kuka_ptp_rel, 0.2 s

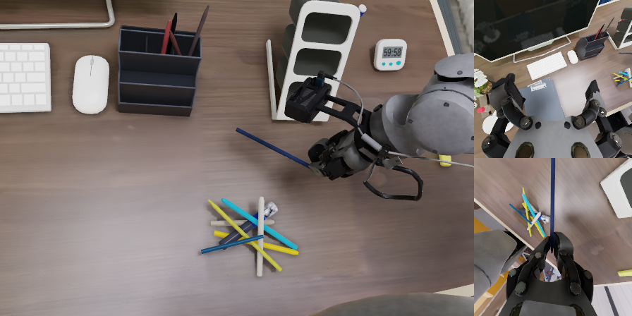R joints 34 -54 -53 -115 31 9 32, 323 -111 151, -1 31 -95, 68 -69 -24, 6. L joints 101 -53 -145 -121 12 -32 -80, 357 450 368, 77 -29 -57, -37 -93 -3, 121. Camera 155 185 802, 27 -24 -93, -12 -97 22

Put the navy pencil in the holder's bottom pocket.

R: PTP_REL {A1 -0.61, A2 2.46, A3 1.68, A4 -1.45, A5 4.72, A6 6.78, A7 -0.83}
R: GRIP(0.0)
